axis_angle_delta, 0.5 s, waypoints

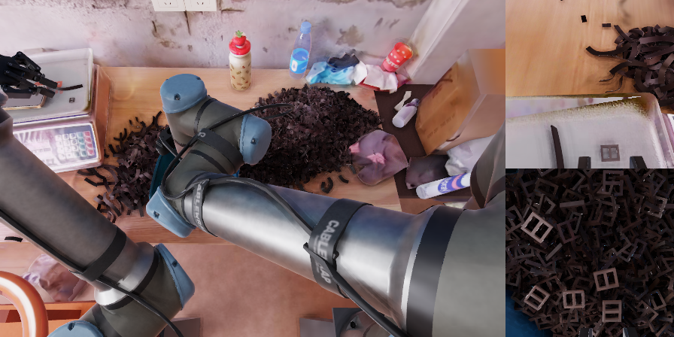R 330 109 78, -20 -1 -98, 75 -65 -14, 21. L 599 532 152, 5 -71 -71, -100 -8 1, 27. Camera 75 1 750, 44 -1 -90, 0 -100 1

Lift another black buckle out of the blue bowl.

right position: 0.1 0.0 -1.9; rotation: -0.57 0.67 0.48 1.2; gripper: 2.2
left rotation: -0.71 0.69 -0.17 0.1; gripper: 2.7
